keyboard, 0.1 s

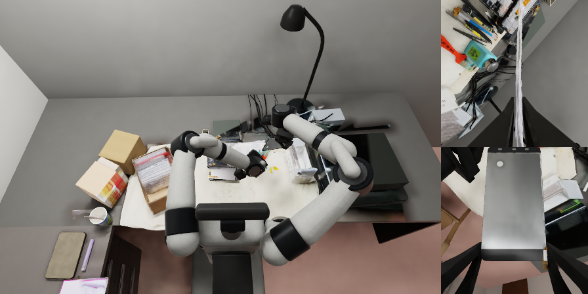R 266 847 549, 18 98 -8, 50 -2 87, 72. L 133 1004 578, -9 58 81, -65 -65 39, 10. Camera 1226, -1 85 52, 100 1 0

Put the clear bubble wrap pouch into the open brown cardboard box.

R> a1 f1 w1 x41 L> x10
